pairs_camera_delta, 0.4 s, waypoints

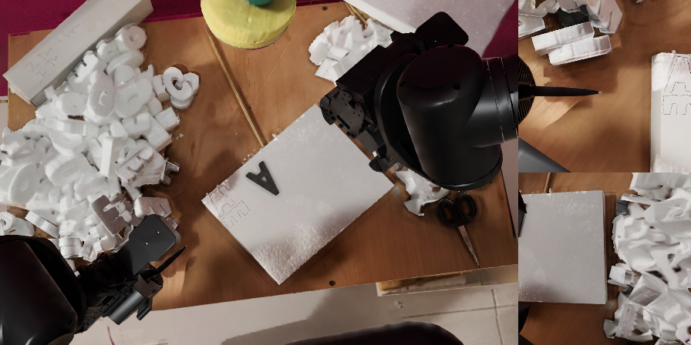R 131 -44 878, 0 23 97, 66 73 -17, 73. L -168 161 984, 19 5 98, 68 72 -17, 8. Camera 1056, 0 -23 -97

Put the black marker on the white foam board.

R: position x=+0 y=+0 z=+0 grip=+1 | L: position x=+116 y=-52 z=+2 rotation rx=+0.1 ry=+6.2 rz=+26.6 grip=-8
